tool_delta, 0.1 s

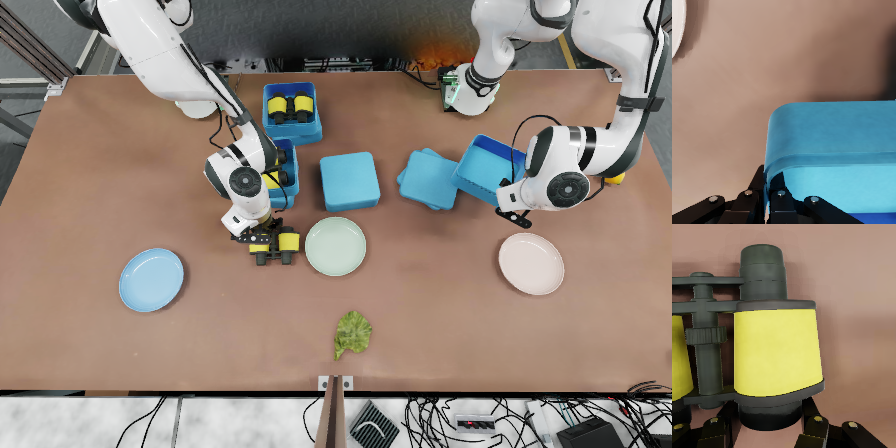R -258 906 302, -18 98 0, -98 -18 -2, 48. L 544 815 391, 27 88 40, -84 1 54, 6. Camera 936, -1 94 33, 100 1 0

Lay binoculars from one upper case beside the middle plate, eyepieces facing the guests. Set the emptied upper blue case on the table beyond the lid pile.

R500500500500500500460 L486458517503502508495
